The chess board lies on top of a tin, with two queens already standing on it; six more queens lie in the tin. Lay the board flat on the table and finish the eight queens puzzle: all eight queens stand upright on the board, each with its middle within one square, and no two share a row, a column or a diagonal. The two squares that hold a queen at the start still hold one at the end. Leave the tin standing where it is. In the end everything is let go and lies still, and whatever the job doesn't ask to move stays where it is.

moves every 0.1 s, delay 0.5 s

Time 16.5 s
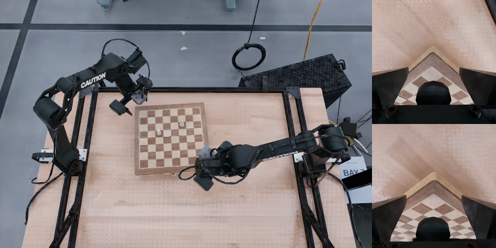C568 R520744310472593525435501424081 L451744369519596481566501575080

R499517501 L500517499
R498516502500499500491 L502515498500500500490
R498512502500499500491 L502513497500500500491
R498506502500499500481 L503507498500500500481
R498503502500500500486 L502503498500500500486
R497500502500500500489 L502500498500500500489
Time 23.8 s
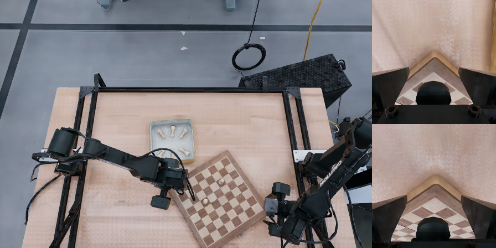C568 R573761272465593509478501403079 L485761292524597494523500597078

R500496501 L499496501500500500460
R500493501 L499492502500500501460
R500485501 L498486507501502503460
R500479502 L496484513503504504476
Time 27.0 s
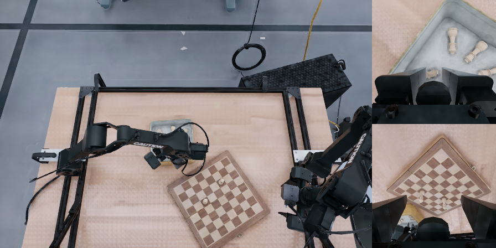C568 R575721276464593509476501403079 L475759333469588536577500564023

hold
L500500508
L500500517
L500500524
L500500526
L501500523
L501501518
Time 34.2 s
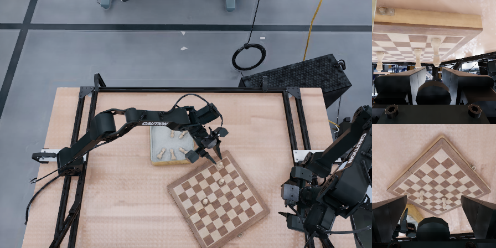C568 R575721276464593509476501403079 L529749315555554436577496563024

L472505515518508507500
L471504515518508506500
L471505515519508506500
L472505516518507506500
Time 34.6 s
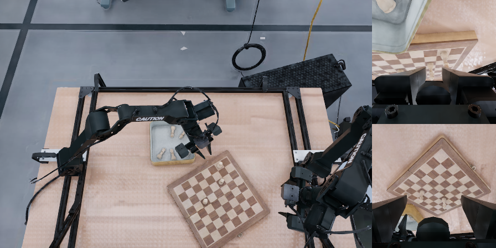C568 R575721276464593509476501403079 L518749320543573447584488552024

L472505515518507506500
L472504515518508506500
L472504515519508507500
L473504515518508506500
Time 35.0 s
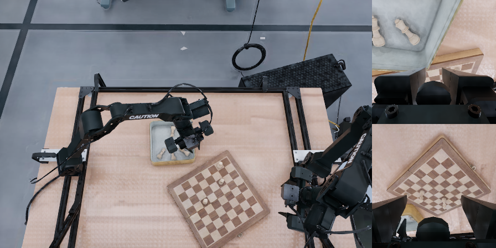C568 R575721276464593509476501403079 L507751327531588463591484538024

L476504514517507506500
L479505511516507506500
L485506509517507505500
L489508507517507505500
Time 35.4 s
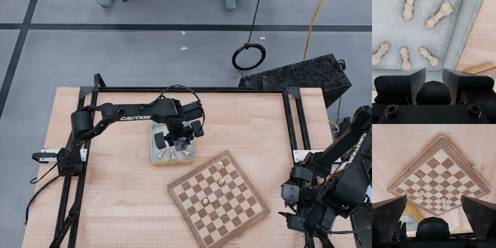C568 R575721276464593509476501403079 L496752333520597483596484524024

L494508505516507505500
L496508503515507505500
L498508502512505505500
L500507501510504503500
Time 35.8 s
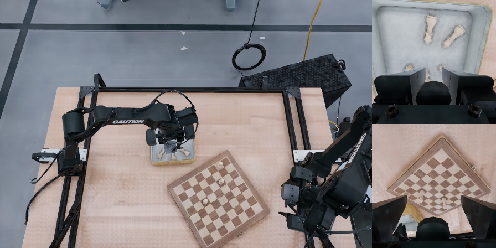C568 R575721276464593509476501403079 L486754338511599505599489510024

L500506502508503502500
L500505501507503502500
L500504501506503502500
L500504501505502502500
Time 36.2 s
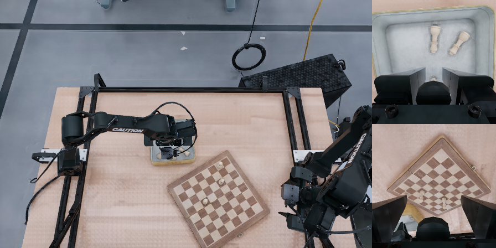C568 R575721276464593509476501403079 L484757339506597525600494498024

L500505501504502502500
L500505500504502501500
L500504500
hold
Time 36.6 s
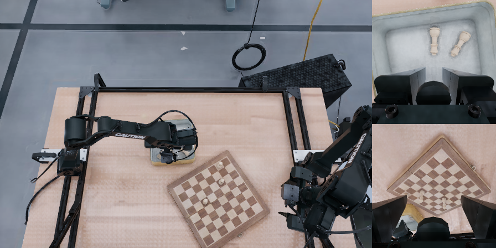C568 R575721276464593509476501403079 L484759340504594535600498493024

hold
hold
L500500507
L501501514
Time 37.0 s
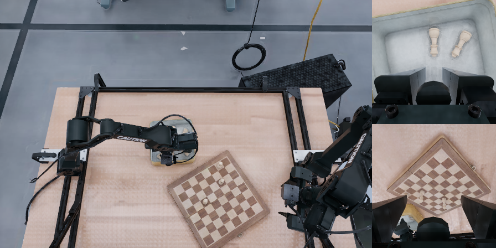C568 R575721276464593509476501403079 L484761340504592540599500490024

L502503520
L503505521
L502508514
L501509507
L501507501
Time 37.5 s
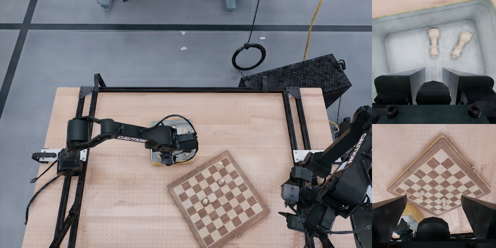C568 R575721276464593509476501403079 L484762341504591540599501489024

L500505500
L501502500500500500483
L500501500500499500483
L501500500500499500490
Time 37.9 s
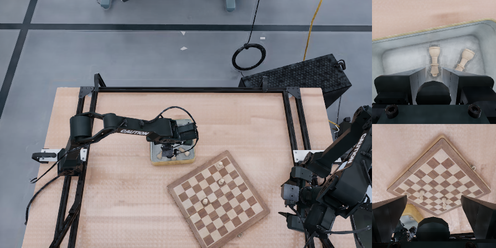C568 R575721276464593509476501403079 L485764348504591540599501489024

L501500500500500500495
L500499501500500500495
L500500501500500500495
L500492500499500500490
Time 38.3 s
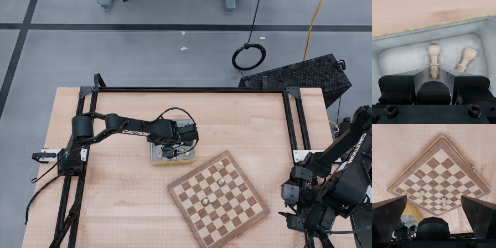C568 R575721276464593509476501403079 L485766348504591540599501489015

L500485499498500500490
L501471497493500500504
L500463494488499500500
L503462489485499499500
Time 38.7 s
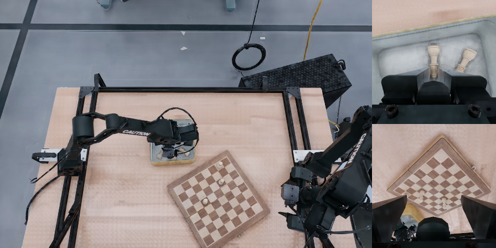C568 R575721276464593509476501403079 L485766348503591540599501490013

L503468484483499500490
L506475479482499500490
L507481476481498500504
L508489472481498500500
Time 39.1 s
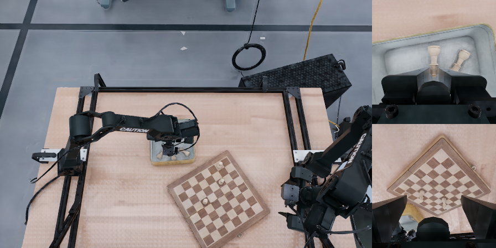C568 R575721276464593509476501403079 L485758347503594534600500490013

L509494470480498500500
L510498467480498500490
L510499466480498499490
L510500466480498500504
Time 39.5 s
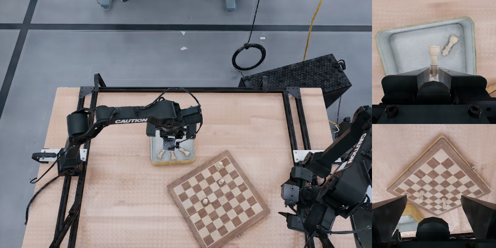C568 R575721276464593509476501403079 L487746341503599511600498493013

L511499467480499500500
L511499467480498500500
L511499467480498499490
L511499466480498499490
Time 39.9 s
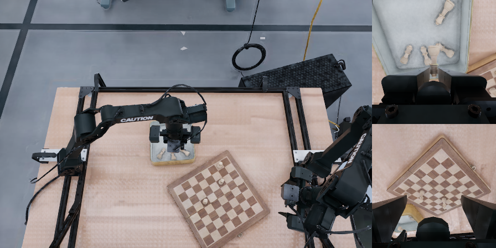C568 R575721276464593509476501403079 L491744328503599484600497497013

L511498467480499500504
L511498466480499500500
L511498467480498499500
L509499469480498500490
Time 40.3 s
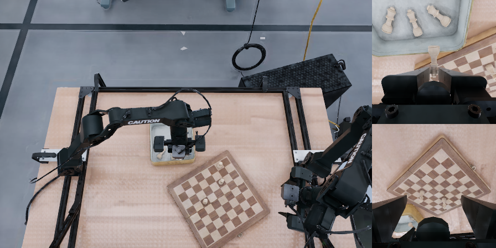C568 R575721276464593509476501403079 L495744315503591458600497501013

L509500472481498500490
L508503477483498500504
L506505481484499500500
L504508487485499500500
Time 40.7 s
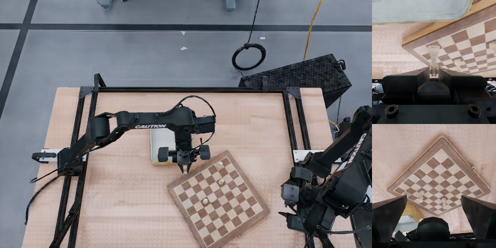C568 R575721276464593509476501403079 L499744301505576435600497505013

L503509491486499500490
L502510495490499500490
L502508498493499500504
L501507499495499499500
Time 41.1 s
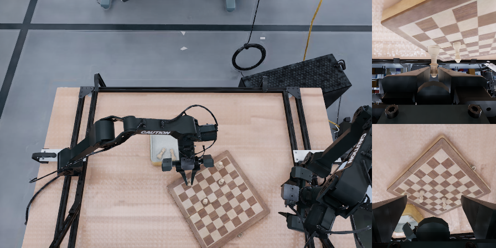C568 R575721276464593509476501403079 L502745291508557418600499509013

L500506499496500500500
L500506499496500500490
L500505500496500500490
L501505500498500500504
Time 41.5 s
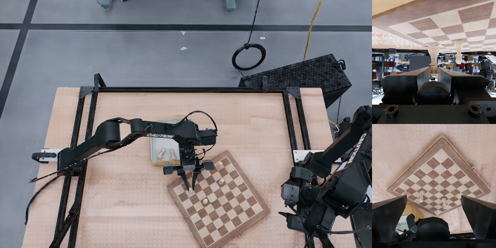C568 R575721276464593509476501403079 L503748287509542410599501510013

L501504501
L501504501
L500505500499500500490
L500503500
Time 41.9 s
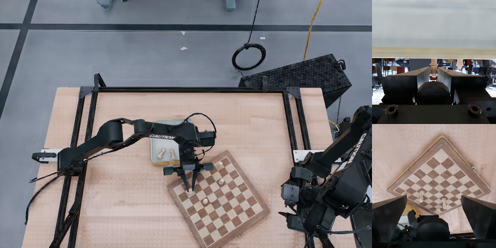C568 R575721276464593509476501403079 L503751287510537408599501511013

L500500500500500499504
hold
hold
L500500501500500500490
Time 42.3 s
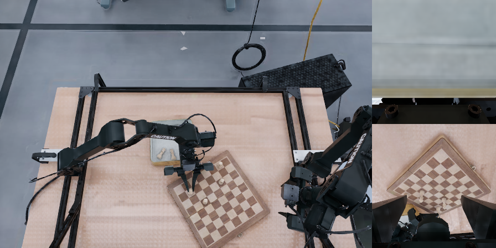C568 R575721276464593509476501403079 L503753287509536407599502511013

hold
L500500500500500500504
hold
hold
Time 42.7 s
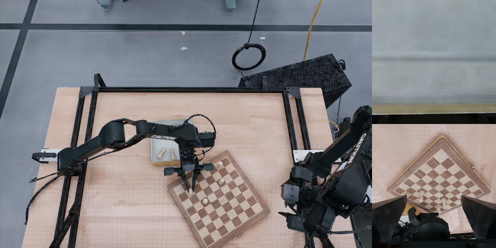C568 R575721276464593509476501403079 L503753287510535407599501511013

L500500500500500500514
L500500500500500500512
L500495501501500500508
L499491502503500499500
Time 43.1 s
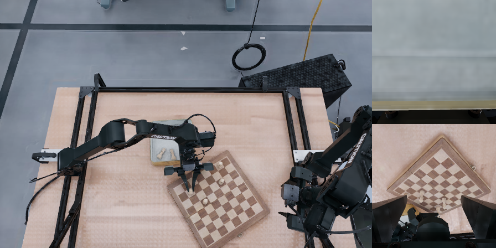C568 R575721276464593509476501403079 L503753287510535407599501511013

L498487507508502498500
L496487512512504497500
L494491520516506496500
L493496525518505496500
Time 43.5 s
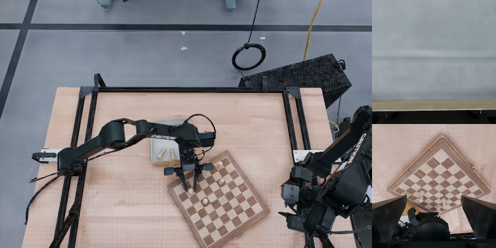C568 R575721276464593509476501403079 L503753287510535407599501511024

L493499529519505495500
L491501530519506495500
L492502530519507495500
L492502530519506495500
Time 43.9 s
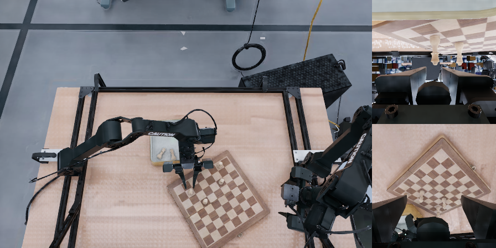C568 R575721276464593509476501403079 L502748290507546412600497507024

L492502530519506495500
L491502530519506495500
L492502531519506495500
L492502531519506495500
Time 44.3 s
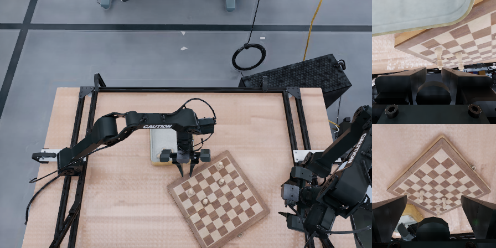C568 R575721276464593509476501403079 L499748302504567426599490496024

L492502531519506495500
L492502531519506495500
L492501529519506495500
L493502529520505495500
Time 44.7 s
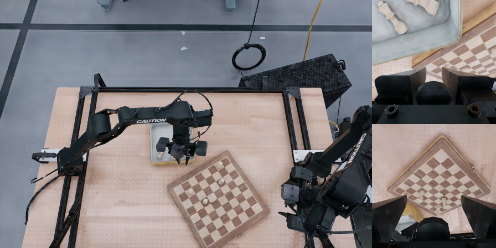C568 R575721276464593509476501403079 L496749314503584445598485483024

L494504526519505495500
L494505524519506495500
L496507518519506495500
L498509514519506495500
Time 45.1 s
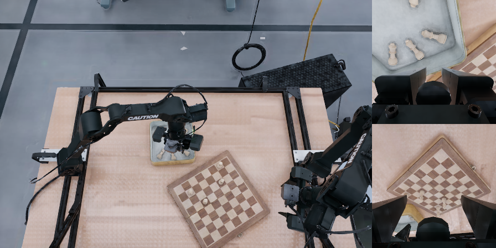C568 R575721276464593509476501403079 L493749326506595468594485471024

L500511509519506495500
L500512506518506495500
L500512503516505496500
L501510502513503497500
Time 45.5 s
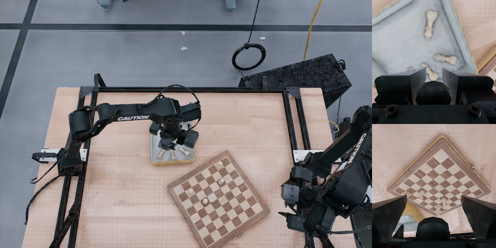C568 R575721276464593509476501403079 L490751336511599494590487459024

L500508502510502498500
L500506501508502498500
L501505501506502498500
L501505501506502498500
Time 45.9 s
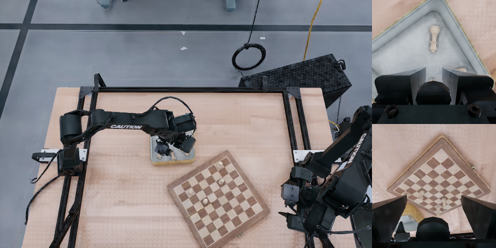C568 R575721276464593509476501403079 L490755339518597517585493449024

L500504500505502498500
L500504500504501499500
L501504500504501499500
L501504501504501499500
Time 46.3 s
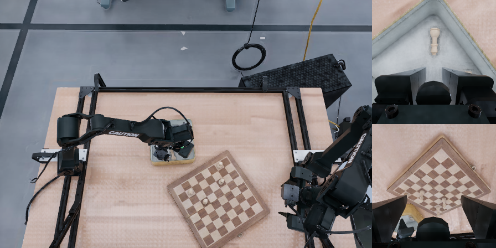C568 R575721276464593509476501403079 L490759339522593529583498445024

L500503500
hold
hold
hold
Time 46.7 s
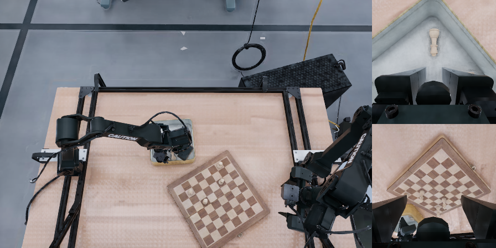C568 R575721276464593509476501403079 L490760339525590535582499443024

hold
L504501505
L508500511
L509501512
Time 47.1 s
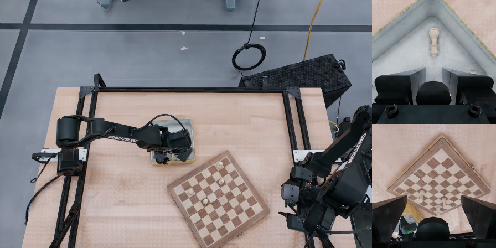C568 R575721276464593509476501403079 L490761339526589537581501442024

L508502510
L506503508
L506502507
L504503505
L503503504
L502504502
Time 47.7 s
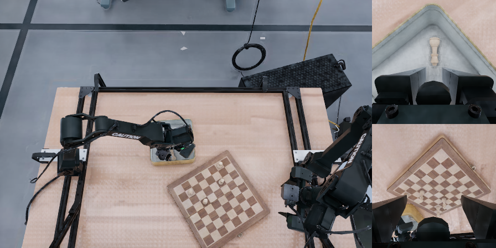C568 R575721276464593509476501403079 L492762343526589537581501442024

L502504502
L501504501
L501504501
L500505501
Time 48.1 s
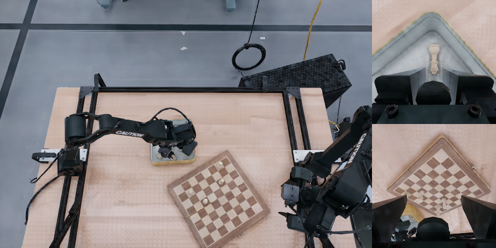C568 R575721276464593509476501403079 L494763346526589537581501442024

L500504500
L499503500500500500484
L500501500500500500484
L500501500500500500491
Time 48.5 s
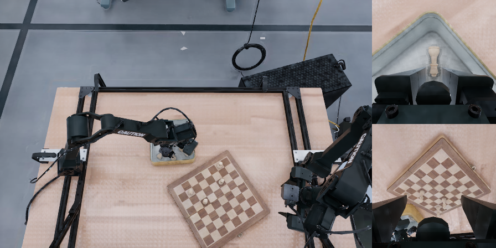C568 R575721276464593509476501403079 L495764346526589537581501442024

L500500500500500500495
L500500500500500500495
L500500500500500500495
hold
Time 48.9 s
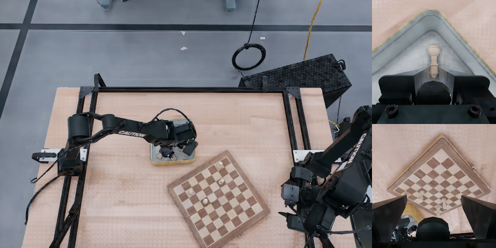C568 R575721276464593509476501403079 L495766346526589537581501442015

hold
hold
hold
L500493500499500500490
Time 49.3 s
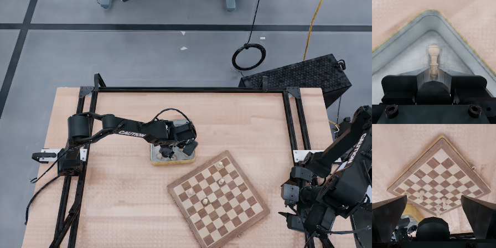C568 R575721276464593509476501403079 L495766346526589537581500442013

L500486500498499500490
L500469499495496499504
L500456499492494498500
L503453496489493496490
L505458494488492496490
L509465490487491496504
L511470488487491497500
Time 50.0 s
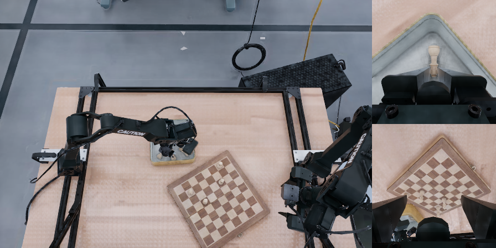C568 R575721276464593509476501403079 L495762346525590536582500443013

L514478484486490497490
L516483481485490497490
L521490478484490496504
L524494477484489496500
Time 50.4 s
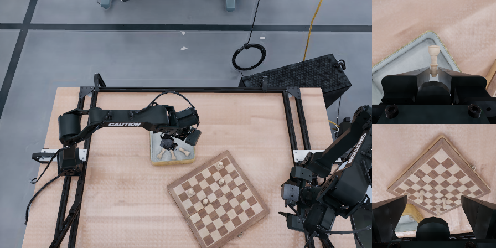C568 R575721276464593509476501403079 L497745345526593525587489453013

L525499474485489496490
L525501474485489496490
L526502474485490496504
L526502474484490496500
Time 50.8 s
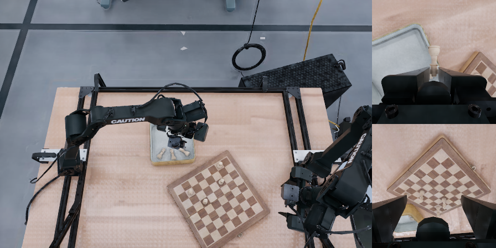C568 R575721276464593509476501403079 L503737339527596510592477469013

L526503474484490496490
L526502475484489496490
L526503474485489496504
L526502475485489496500
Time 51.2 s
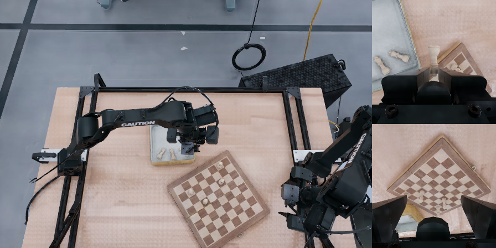C568 R575721276464593509476501403079 L512737328531595495594468489013

L526502474484490496490
L526501474484490496490
L526502474484490496504
L526502474485489496500
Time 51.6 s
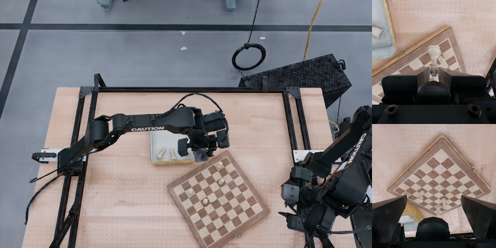C568 R575721276464593509476501403079 L523738318538591481593464511013

L526501474485489496500
L526501474484490496490
L526500475484490496490
L526500475484490496504
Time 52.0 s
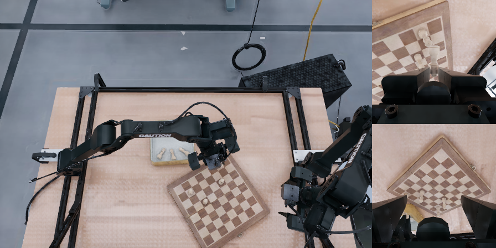C568 R575721276464593509476501403079 L533740308546583469587464533013

L527501475485490496500
L526502474485490496500
L524502476485490497490
L522503478485490497490
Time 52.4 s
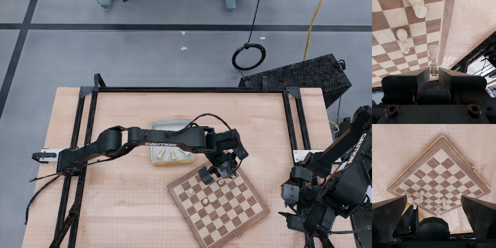C568 R575721276464593509476501403079 L543742298555573460579469553013

L519504483486491496504
L515506487487491496500
L510510491488492498500
L508510493489493498490
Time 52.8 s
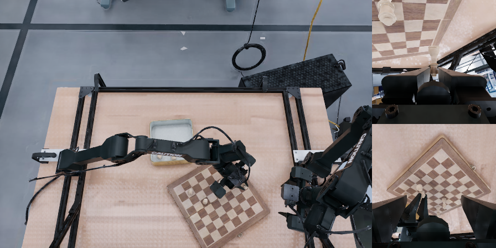C568 R575721276464593509476501403079 L553743287565562455569478569013

L505508495492495498490
L503508497494496498504
L501507499496497499500
L501507499497497499500
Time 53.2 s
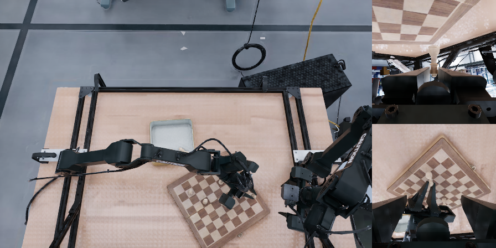C568 R575721276464593509476501403079 L560746281574550454558489581013

L501505500497498500490
L500505500497498500490
L500504499497499499504
L500504499
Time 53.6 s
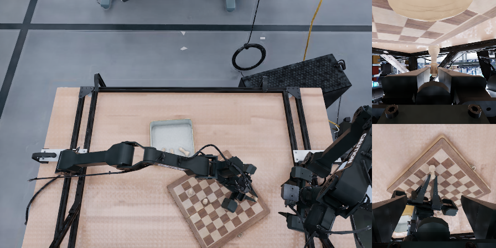C568 R575721276464593509476501403079 L562749279578544455551496586013

L501504500
L500505499500499500490
L500503500
L500500500500500500504
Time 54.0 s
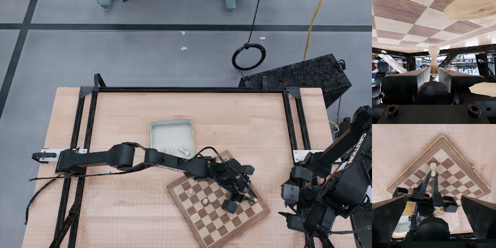C568 R575721276464593509476501403079 L562752279580542456549499587013

hold
hold
L500499500499500500490
hold
